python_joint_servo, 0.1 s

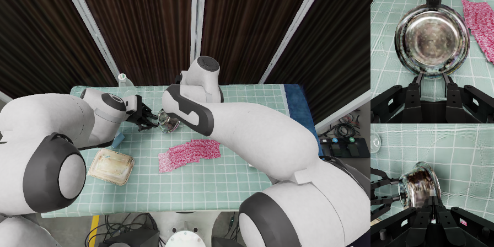R joints 14 35 13 -99 14 137 -41, 595 99 111, -5 30 -95, 19 -93 -30, 1. L joints 14 30 -7 -120 -60 135 90, 572 211 42, 13 -64 -75, -98 -21 1, 30. Camera 212 16 896, 39 6 -92, 12 -99 -1
right.servo_j([0.251, 0.607, 0.236, -1.735, 0.241, 2.392, -0.714])
right.gripper.move(0.001)
left.servo_j([0.246, 0.529, -0.127, -2.099, -1.042, 2.365, 1.577])
left.gripper.move(0.030)

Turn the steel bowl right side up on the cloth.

right.servo_j([0.350, 0.589, 0.184, -1.722, 0.141, 2.357, -0.579])
left.servo_j([0.299, 0.549, -0.157, -2.091, -1.110, 2.280, 1.657])
